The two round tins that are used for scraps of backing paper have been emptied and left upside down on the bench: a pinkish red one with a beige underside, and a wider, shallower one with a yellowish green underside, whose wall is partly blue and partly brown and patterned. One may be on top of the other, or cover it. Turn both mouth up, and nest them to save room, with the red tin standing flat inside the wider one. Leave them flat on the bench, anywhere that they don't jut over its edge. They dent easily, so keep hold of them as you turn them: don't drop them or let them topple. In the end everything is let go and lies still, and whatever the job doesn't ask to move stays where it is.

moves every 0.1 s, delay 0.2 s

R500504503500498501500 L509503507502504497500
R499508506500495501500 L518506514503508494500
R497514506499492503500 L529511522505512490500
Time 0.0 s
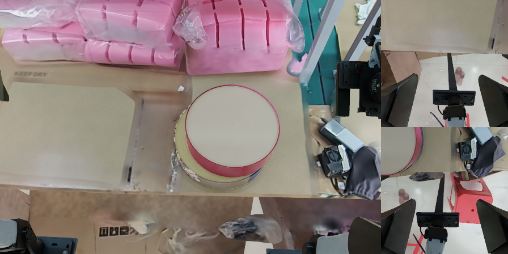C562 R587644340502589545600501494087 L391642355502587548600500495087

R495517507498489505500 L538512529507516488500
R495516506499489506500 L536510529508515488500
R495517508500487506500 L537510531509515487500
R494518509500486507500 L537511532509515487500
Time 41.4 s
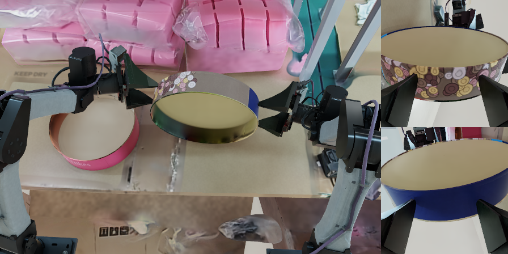C562 R550702375409507540503599488087 L476689386595525521526404495087

R493495504509498499500 L531505469492512498500
R493494505510498499500 L530507470492512498500
R493494505510498499500 L529507470493512498500
R493495505510498499500 L529506471493512497500
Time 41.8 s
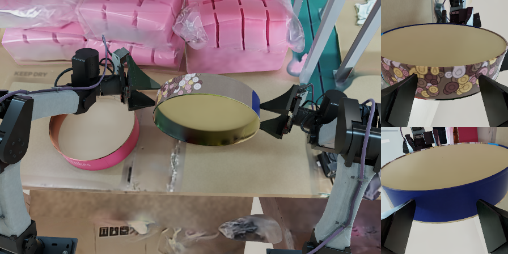C562 R551705375409507541502599487087 L477691386594526520527404497087

R493498505509499498500 L529507471494513497500
R493497505508500498500 L529508471494513497500
R492497505508500498500 L528508470494512498500
R492496505508500498500 L527509469494512499500
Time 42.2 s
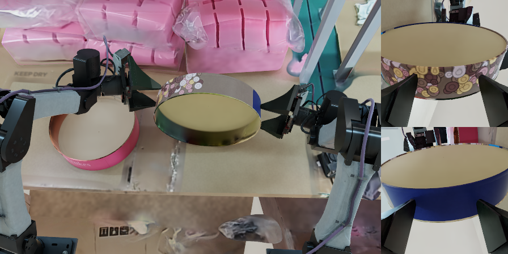C562 R551706375409506541501599489087 L478691386595525519526403497087

R492496505507500498500 L527510469494512499500
R492496505507500498500 L527510469494512499500
R492496505507500498500 L527510469494512499500
R492496505507500498500 L527509469494512499500
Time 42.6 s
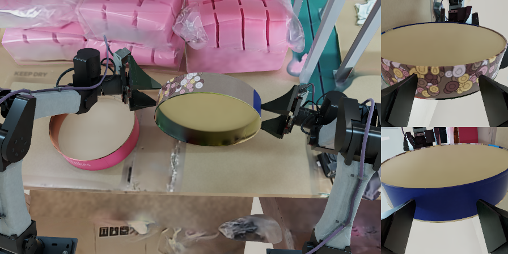C562 R551706375409505540501599490087 L478691386595525519526403497087

R492496505507500498500 L527510469494512499500
R492496505507501498500 L526508469494514497500
R492496505508502498500 L525506469495517495500
R491497504508504498500 L521508471496520493500
R490497503508505498500 L518509474496522492500
R489498501507507498500 L514508476499524491500
R489498501506509498500 L511508478501526490500
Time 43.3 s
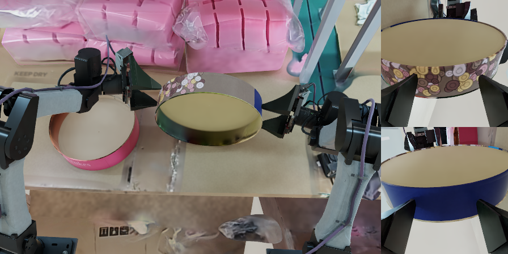C562 R552706376409505542501600491087 L478691386597521514522403495087

R489498501506511498500 L510508479504526490500
R489497501506511498500 L508508480507525490500
R488497501506511498500 L507507481511521491500
R487497501507511497500 L506507482513518492500
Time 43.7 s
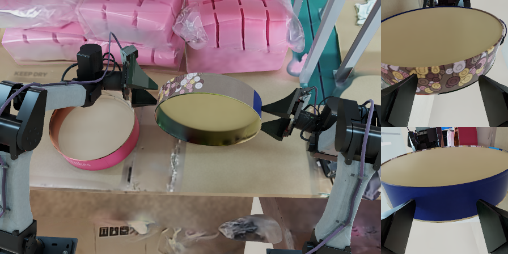C562 R552706374412504547500600491087 L477692386599511495510401488087

R487496502507509497500 L507506481515514492500
R488496502508507497500 L508505481517511493500
R488495502507506497500 L508505481518508493500
R488495503507505497500 L508505479518506493500
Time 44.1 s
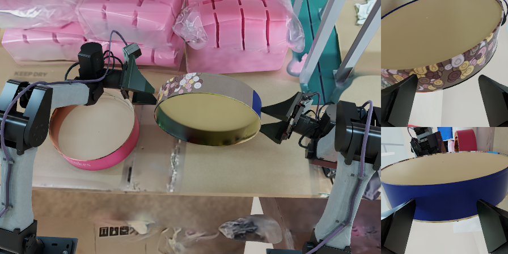C562 R552706373416505553499600491088 L476692385599505486501404473087

R488495504507505497500 L507506479518505493500
R488495504507505496500 L507506480518504494500
R488494503507505496500 L508506481517502495500
R488495503507505496500 L508506481516501496500
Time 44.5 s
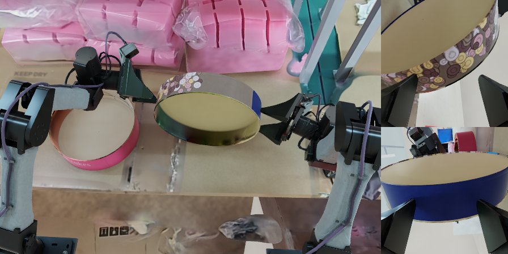C562 R551706373417505555499600491088 L475692383599501485494411455087

R488495503507504496500 L510506481515497497500
R490495503507505496500 L512504482514494498500
R491495502506505496500 L514500483512491499500
R492495502506505496500 L517495485512489499500
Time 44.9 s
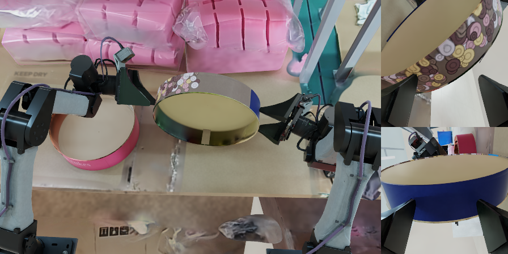C562 R551706373417505556500600491088 L474694381599500487492418444087

R492495502507504496500 L518492486512487500500
R492495502507503496500 L518491487512486501500
R492495502507502496500 L519491487512486502500
R492495502507502497500 L520490487512487503500
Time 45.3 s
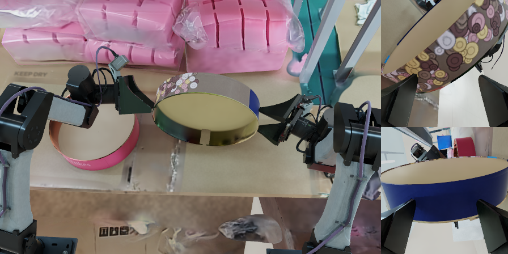C562 R550706374419506559500600491088 L474696379600501501501423436087

R492495501506502497500 L521490487512487504500
R492495501506502497500 L522490487512487504500
R492495500506502497500 L522491486511487505500
R492495501506502497500 L522491486511488505500
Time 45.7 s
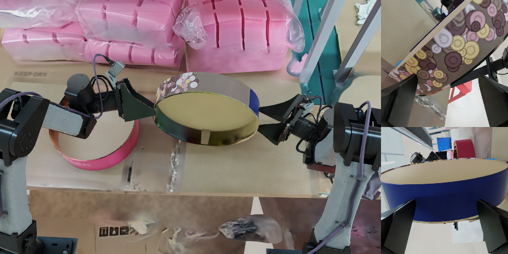C562 R551707374420506560500600491088 L476696378598504520517430430087

R492495501506502497500 L522491484510489506500
R492494501506502497500 L522491483510490506500
R491494500506501497500 L522492482510491506500
R491494500506501497500 L522492481510492506500
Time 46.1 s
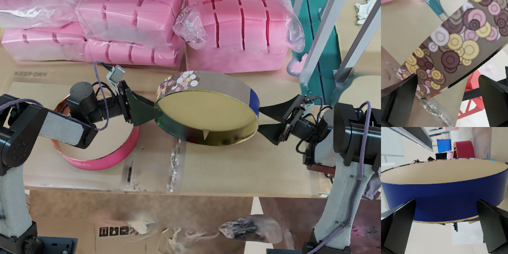C562 R551707374421506561501600491088 L478697379592508538535439429087

R491494500506501497500 L523492481509492506500
R491494500506501496500 L523492480509493506500
R491494500506501496500 L524492479509494506500
R491494500506500496500 L524492477508495506500
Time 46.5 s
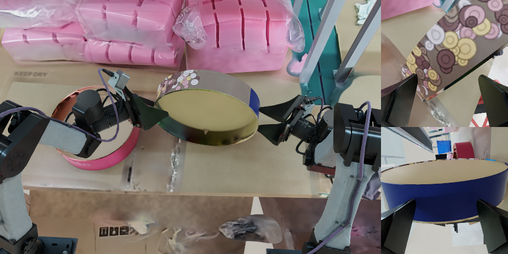C562 R551707374422506562501600491088 L479697379585511552550448430087

R491495500506500497500 L523491476506500504500
R492495500505500497500 L524490474505503502500
R492495500505500497500 L525489472504505501500
R492495500505500497500 L527489470504505501500
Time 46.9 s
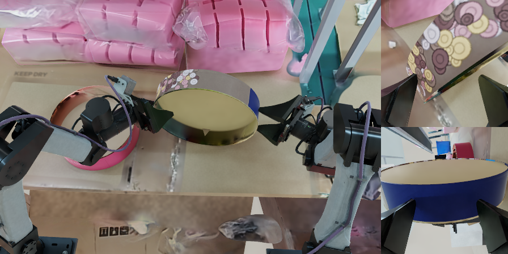C562 R551706374422506562501600492088 L481699380575514565564459435087

R492495500505501497500 L526488470503507500500
R492495500505500497500 L525488470502510498500
R492495500505500497500 L524487470501512497500
R492495501505500497500 L524487470500513496500
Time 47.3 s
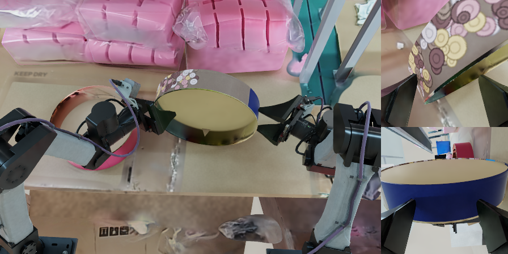C562 R551706374422506562501600492088 L482699380570514570570465438087

R492495500505500497500 L524487470500513496500
R492495501505500497500 L524487470500513496500
R492495501505500497500 L524487470500513496500
R492495501505500497500 L524487470500513496500
R493495501505501497500 L520490476502505499460
R493495501505501497500 L517493483504498503460
R494495501505501497500 L517494486507493505460
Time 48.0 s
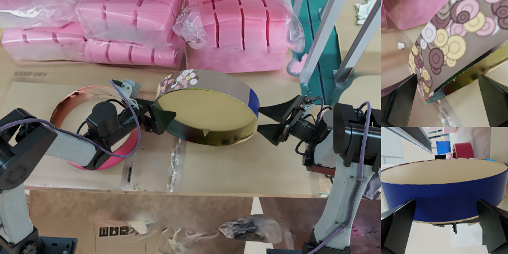C562 R551706374422506563501600492088 L481700380569515571571465439081

R494495500505501497500 L521493486508492505460
R494495500505501497500 L519495488509490506460
R495495500505501497500 L519496490509489505468
R496494501505502497500 L517496493508488503474
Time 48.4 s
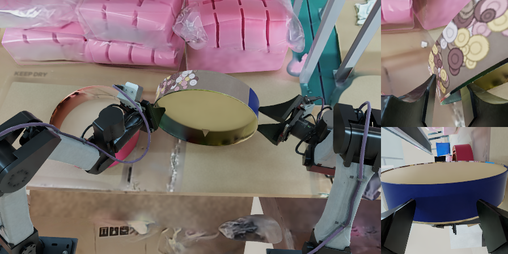C562 R551707374423506563502600492088 L477702383551518584585479453030

R498494502505502497500 L515497495508486502479
R500494503505503497500 L514498495507485501485
R503493504505504497500 L513499495508484501489
R516490504505506498500 L514486498506489493493
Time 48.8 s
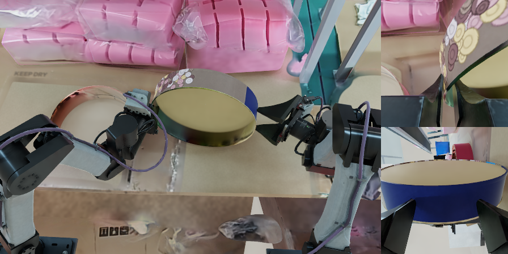C562 R550706374422506563503600493088 L474704385526515595597497474008

R529487503506507498500 L514476502504494487495
R542489501506507499500 L519467505499501480495
R551490499507506499500 L521459509497503474495
R541490500507504499500 L519458507498503476495
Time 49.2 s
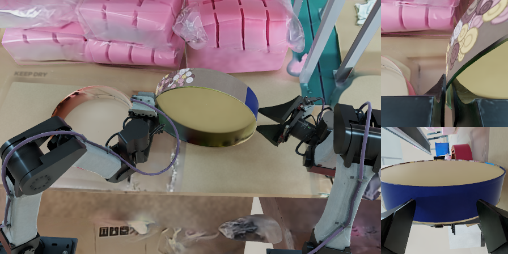C562 R552707373423507564503600492088 L474704385516513598599498485006

R537486505509500496500 L519454507495504475495
R536483511510497493500 L518451509492503473495
R545483514508497494500 L518450509489503473495
R553484513505498495500 L518451508488502473495
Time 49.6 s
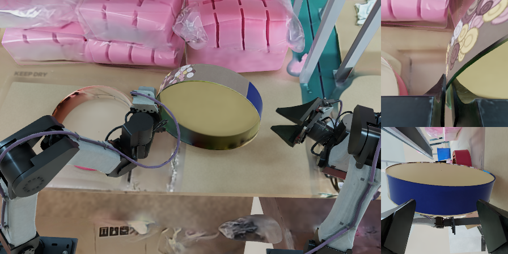C562 R564706374424505565503600495088 L477705386519525595598489483006

R547485509504499497500 L518455505490502475495
R544486506502499499500 L517464500486501478495
R543487504500499501500 L516469497483501481495
R534488503 L514471495480500483495
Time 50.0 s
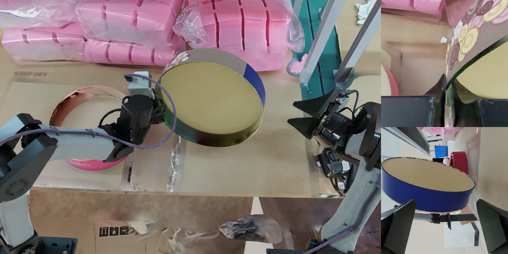C562 R576704377423506564505600497088 L478702387523536591596477485006

R524490501 L512470494479498484495
R512494498 L510472491478497486495
R509493499503501499500 L509475489478496488495
R509491501504501498500 L507481486477495490495
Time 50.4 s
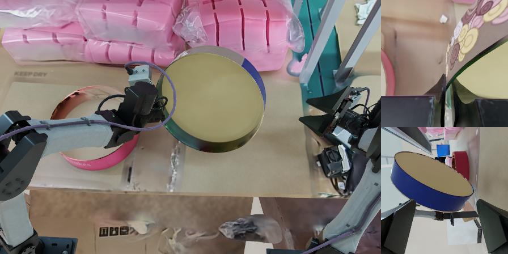C562 R584704378422506562502600493088 L479705385523559577595471493006

R509491502504501497500 L506487484476495492495
R509492502504501497500 L504496481474494494495
R509491503504502497500 L502506480473494496495
R506492502504501498500 L498516476471494499495
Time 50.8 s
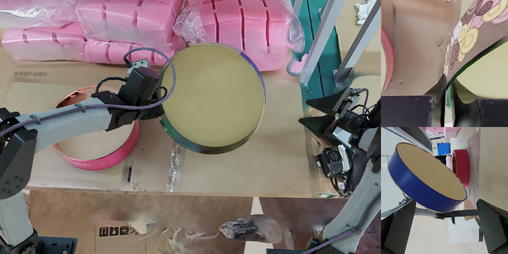C562 R584704377422506562503600494088 L478702381522575563595469503006

R503493502503501499500 L494521472470494502495
R501495502 L494519470470493502495
R500497501 L494516470471492502495
L495513469471491501495
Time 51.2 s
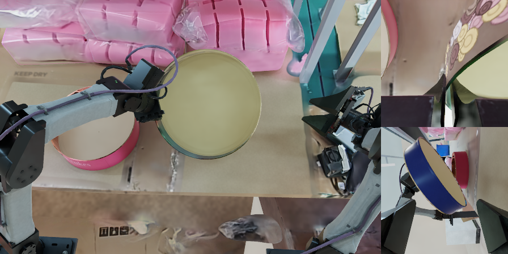C562 R586702378423505563504600497088 L475710376514590540596478516006

L495512470472490501495
L497506475478491500495
R499502499 L497505476480491500495
R499502499 L499502476481492500495
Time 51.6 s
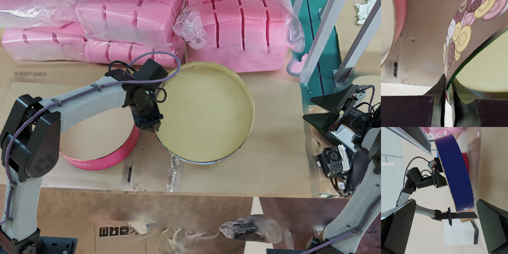C562 R586701378423505563505600498088 L473716370508597521596487525006

R499503499 L502501479483493499495
R499503499 L501501481484493499495
R499503499 L501498483488494499495
R499503499 L500497484489495500495
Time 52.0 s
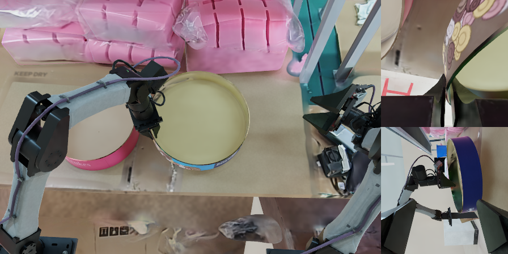C562 R586701378423505563505600498088 L472720366504600506594494533006

R499503499 L501497485490495500495
R499503499 L501498486489495500495
R499502499 L500500485489495500495
L499500485489495500495
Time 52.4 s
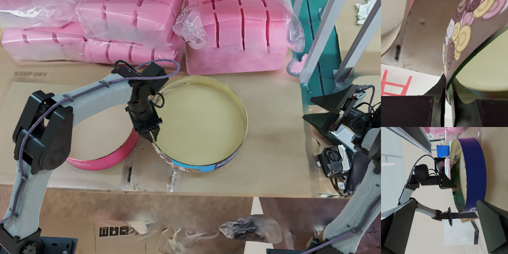C562 R586701378423505563504600498088 L471722365503600501593497537006

L499497486491496500495
L501494488492497499495
L502492489493498499495
L503492490494498499495
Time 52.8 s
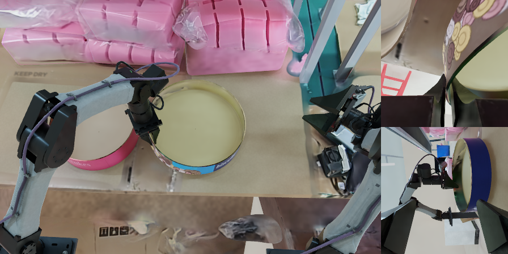C562 R586701378423505563504600498088 L470724364501600497592500539006

L502493490494498499495
L501494490495498499495
L500496492496499500495
L500497495
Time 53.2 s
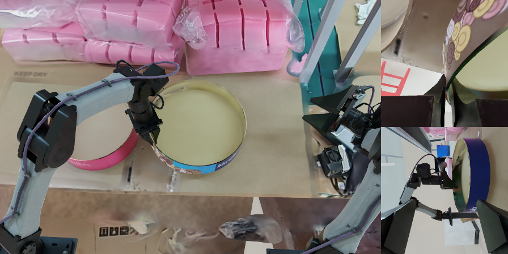C562 R586701378423505563504600498088 L471722362502600494591500541006

L500498498
hold
hold
hold
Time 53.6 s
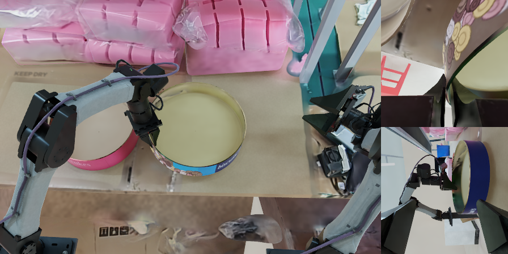C562 R586701378423505563504600498088 L471722361502600491591502541006

L500508500502500498495
L500515500503500496495
L500523500503500494495
L500523502505500493495
L503515507506500493495
L506511510507501493495
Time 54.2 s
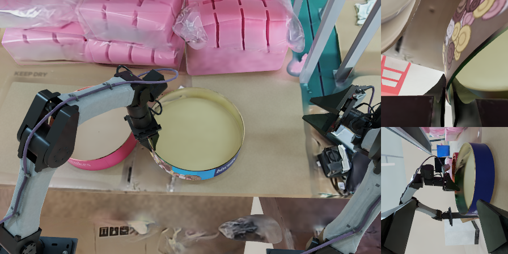C562 R586701378423505563504600498088 L469727358502599489591502542006

L505508510506501495495
L504510507505501496495
L502510505504501497495
L501512503503501498495
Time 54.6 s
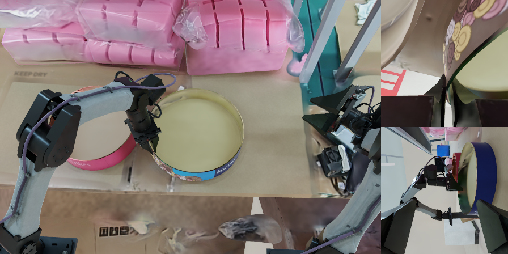C562 R586701378423505563504600498088 L470730359506599491591498542006

L500514502502501500495
L499516502501501501495
L499518501
L500515502
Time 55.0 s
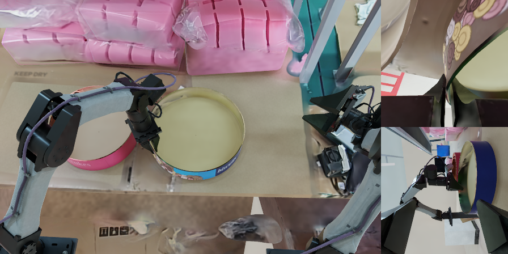C562 R586701378423505563504600498088 L470731360507600492591497542006

L500510503
L500509502
L500509502
L500509502
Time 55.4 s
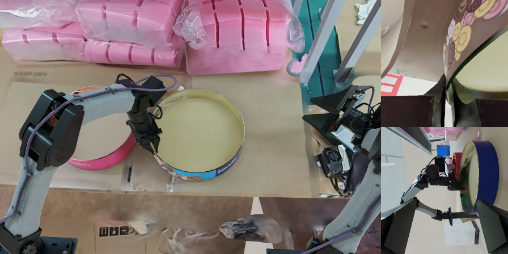C562 R586701378423505563504600498088 L471733360507599492591497542006

L499508501
L498507500
L497505499
L496504498
L496504497
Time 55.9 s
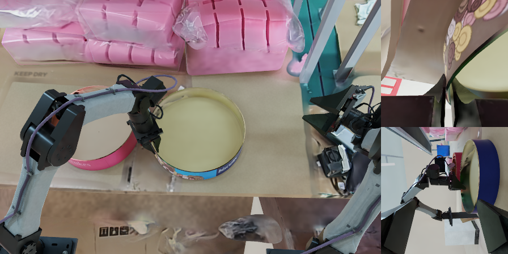C562 R586701378423505563504600498088 L471734361507600494591496542006

L496503497
L496502497
L497501498
L497501498
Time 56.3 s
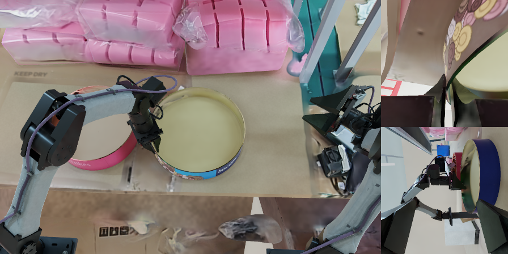C562 R586701378423505563504600498088 L471735361507600495591496542006

L498501498
L498501498
L498501498
L498501498
L497501498
L498501498
L498501498
L498501498
L498501498
L498501498
L498501498
L498500498499500501540
L498500498499500501540
L498491498499500501540
L499482498499500501517
L500466499499500501513
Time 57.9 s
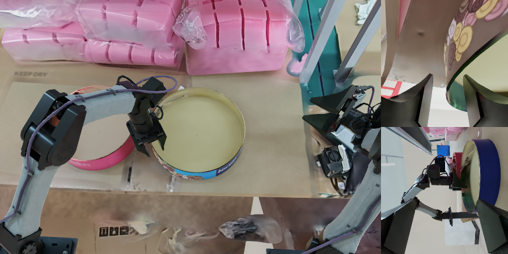C562 R586701378423505563504600497088 L471735361507600494591496541047

L502450502500500500505
L505437507503499498500
L506428509504499497500
L491436509504498498500
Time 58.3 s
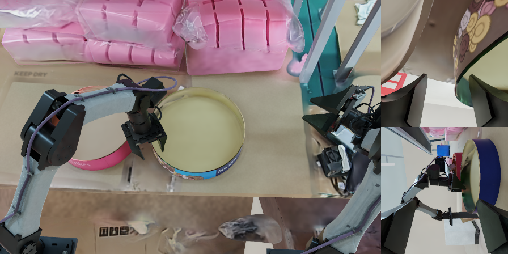C562 R586701378423505563504600497088 L469731359503599489591502541059

L476447509503498499500
L470461507502497500500
L461470507501497501500
L457474504501498501500
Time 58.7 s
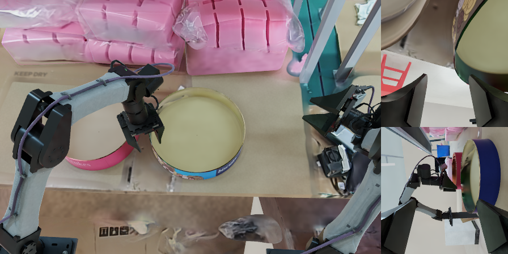C562 R586701378423505563504600497088 L467720360504599490591501542059

L454474503501499501500
L466473505503499501500
L466473507505499500500
L464474505505500500500
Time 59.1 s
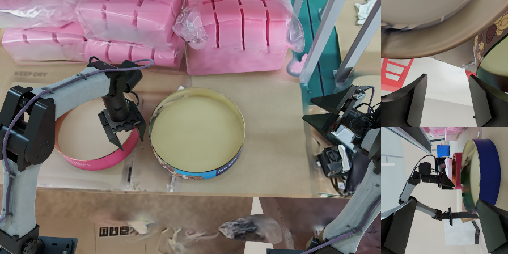C562 R586701378423505563504600497088 L452718361502599485589505545059

L457475503505500500500
L465476508506499500500
L464478508507499500500
L463480507508500499500
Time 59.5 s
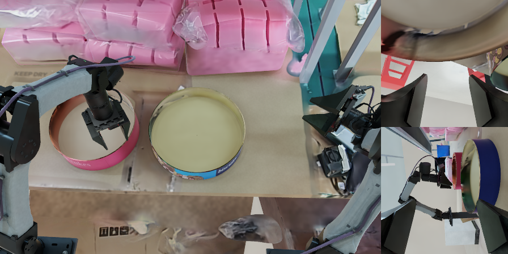C562 R586701378423505563504600497088 L442716361502599484588506546059

L457480506508500499500
L466480511509499499500
L467482515512499499500
L465485514512499500500
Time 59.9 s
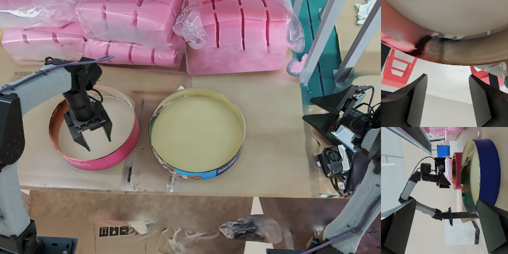C562 R586701378423505563504600497088 L428714360502598483587507549059

L459486513512499500500
L466485516513498500500
L465488517513498501500
L464490516513498502500
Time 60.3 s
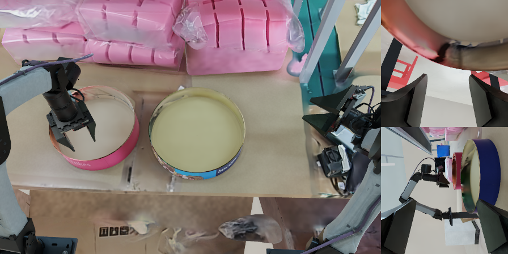C562 R586701378423505563504600497088 L419714359503599484586506551059

L457492516514497502500
L464491516513497503500
L464495517513496503500
L465500518513496504500
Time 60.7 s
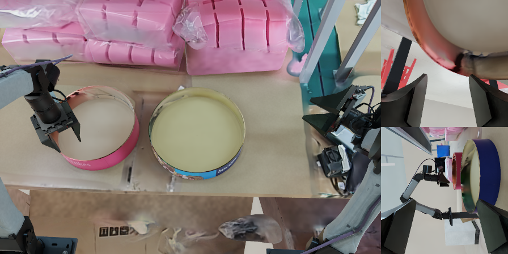C562 R586701378423505563504600497088 L405715359503599487583504555059

L467501516512496503500
L474504517511497503500
L485507518511499503500
L493514517510500503500
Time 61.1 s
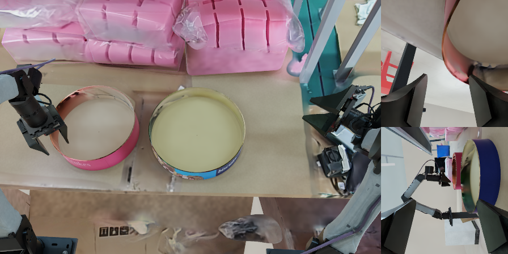C562 R586701378423505563504600497088 L398718359503599490581504558059

L495518515508500503500
L495518516507500503500
L495513516507500503500
L495511515507500503500
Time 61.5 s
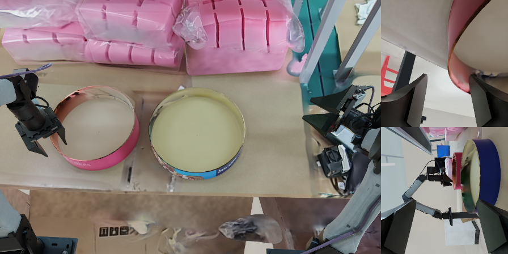C562 R586701378423505563504600497088 L396724360503600492581502559059

L496508514507500503500
L496509514507500502500
L496509513506500502500
L496509513506500502500
